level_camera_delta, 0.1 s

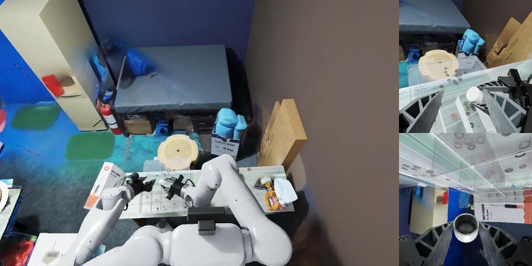R -222 1176 505, -84 32 44, -46 2 -89, 30. L -275 1113 491, 42 61 67, 91 -25 -34, 53. Camera 1284, -2 82 57, 100 2 0

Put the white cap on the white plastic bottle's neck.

R505493502506502508489 L508501503495505492499
